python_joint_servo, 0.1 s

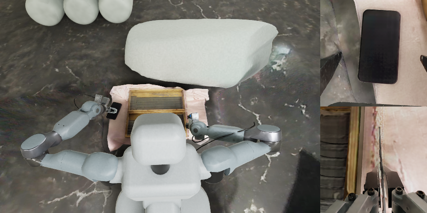R joints -4 26 -70 122 106 -8 54, 408 -218 257, 50 2 -86, 5 -100 0, 7. L joints -17 -15 73 -100 -94 36 -12, 527 355 320, 48 -14 -86, -28 -96 0, 101. Camera -169 -9 1533, 50 0 -87, -3 -100 -2
right.servo_j([-0.077, 0.445, -1.220, 2.125, 1.847, -0.136, 0.951])
right.gripper.move(0.007)
left.servo_j([-0.293, -0.268, 1.275, -1.741, -1.640, 0.627, -0.217])
left.gripper.move(0.101)

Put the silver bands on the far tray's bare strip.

right.servo_j([-0.080, 0.444, -1.224, 2.119, 1.848, -0.138, 0.944])
right.gripper.move(0.000)
